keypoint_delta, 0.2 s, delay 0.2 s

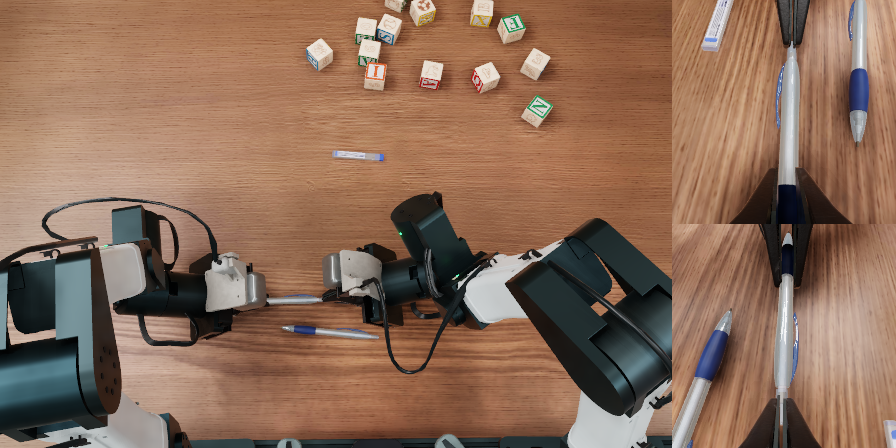R -1 881 188, -83 55 -7, -7 2 100, 5. L -100 884 183, 79 61 6, 9 -2 -100, 11. Camera 898, 0 95 32, 100 0 0

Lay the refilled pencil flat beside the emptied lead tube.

R498499501500502504500502495 L500500500500499504501499495
